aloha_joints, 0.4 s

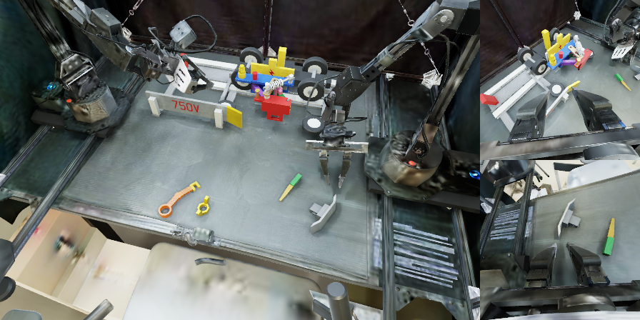R joints -19 6 58 50 67 -139, -100 -290 39, -78 -14 -61, 1 97 -23, 21. L joints -17 -11 41 68 51 -104, 50 96 181, 58 -59 -57, -71 -71 0, 45. Camera -563 -161 708, 57 15 -81, 25 -97 -1
[-0.293, -0.191, 0.719, 1.186, 0.896, -1.817, 0.76, -0.325, 0.096, 1.013, 0.873, 1.170, -2.422, 0.35]

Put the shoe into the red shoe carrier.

[-0.293, -0.191, 0.719, 1.186, 0.896, -1.817, 0.76, -0.290, 0.117, 1.037, 0.906, 1.151, -2.439, 0.36]
